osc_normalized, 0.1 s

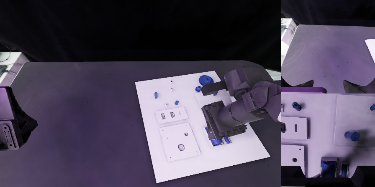R 323 -259 38, 17 3 -99, 17 -99 0, 39. L 332 256 214, 74 2 -68, 1 -100 -2, 73. Camera 215 6 491, 55 -5 -84, -8 -100 1

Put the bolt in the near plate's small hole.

[-0.005, 0.001, 0.079, -0.002, -0.010, 0.001, -0.07, 0.000, 0.000, 0.000, 0.000, 0.000, 0.000, -1.00]
